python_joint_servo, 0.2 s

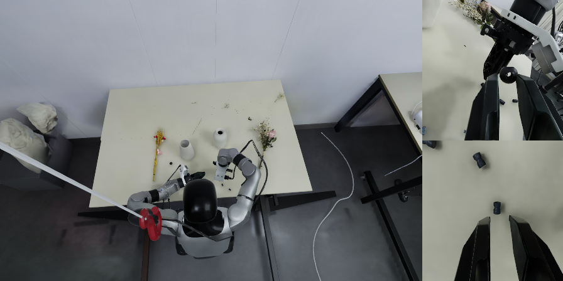R joints -98 -45 105 28 10 -41 62, 269 -106 34, -20 6 -98, 31 95 0, 14. L joints -58 65 -90 -15 -96 -24 -23, 252 -3 101, 36 -93 -7, -74 -32 59, 14. Camera -106 -25 1160, 46 -3 -89, -7 -100 0
right.servo_j([-1.703, -0.789, 1.832, 0.486, 0.169, -0.724, 1.090])
right.gripper.move(0.014)
left.servo_j([-1.013, 1.140, -1.562, -0.266, -1.680, -0.422, -0.405])
left.gripper.move(0.014)

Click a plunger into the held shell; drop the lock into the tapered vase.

right.servo_j([-1.670, -0.763, 1.834, 0.526, 0.130, -0.733, 1.051])
right.gripper.move(0.015)
left.gripper.move(0.000)
